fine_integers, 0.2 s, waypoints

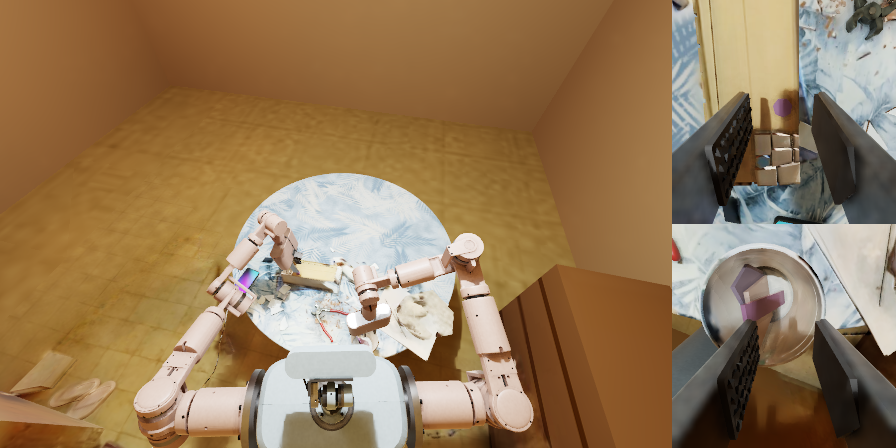R 263 -141 185, 2 -9 -100, 25 -96 9, 31. L 560 150 172, -6 -25 -97, -97 23 0, 35. Camera -69 -9 1258, 62 -1 -78, -2 -100 0
26335,-14097,18496,30237,3899,138,3068,56011,15050,17218,18189,-22938,2331,3502

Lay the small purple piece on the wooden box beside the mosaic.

26329,-14096,18489,30240,3879,136,3050,55966,15060,17963,18121,-22932,2292,3522
